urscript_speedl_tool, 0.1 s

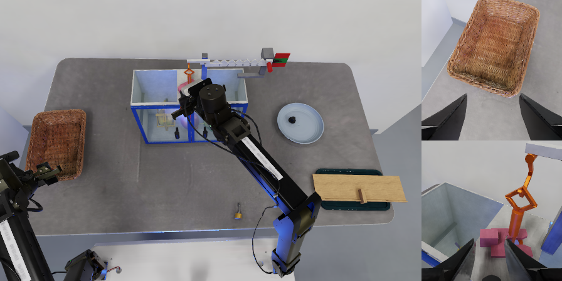R -39 675 473, -49 41 77, 84 -2 54, 30. L -460 752 232, -28 78 56, 89 0 45, 53. Camera 1002, 4 91 42, 100 -5 0

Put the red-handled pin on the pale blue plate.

speedl(in_tool([0.024, 0.091, -0.152, -0.33, -0.14, -0.06]), a=5) # right
rq_move(167) # right
speedl(in_tool([0.000, 0.000, 0.000, 0.00, 0.00, 0.00]), a=5) # left
rq_move(97) # left
